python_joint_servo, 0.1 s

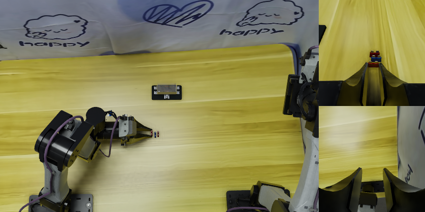R joints -13 76 97 -82 -3 -6, 245 -359 290, 49 -5 -87, -10 -100 0, 35. L joints -27 119 23 78 61 16, 225 32 17, 0 -99 -15, -100 0 0, 18. Camera -21 2 1338, 25 -1 -97, -2 -100 0
right.servo_j([-0.223, 1.320, 1.696, -1.431, -0.061, -0.106])
right.gripper.move(0.035)
left.servo_j([-0.471, 2.076, 0.403, 1.356, 1.073, 0.277])
left.gripper.move(0.018)

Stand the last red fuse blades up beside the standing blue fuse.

right.gripper.move(0.036)
left.servo_j([-0.477, 2.069, 0.390, 1.359, 1.070, 0.275])
left.gripper.move(0.000)
